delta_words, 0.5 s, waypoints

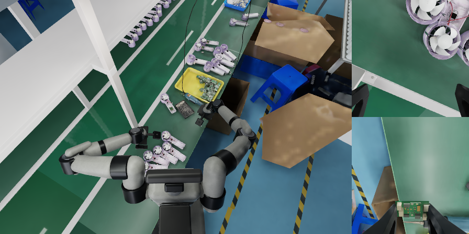R 197 1165 651, 4 99 11, -84 -3 54, 31. L -201 1092 442, -1 100 3, 3 3 -100, 89. Camera 1245, 0 87 49, 100 0 0

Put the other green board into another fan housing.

R left 138 up 8 near 141 tipnear 1 tipright 1 close 4 L close 1
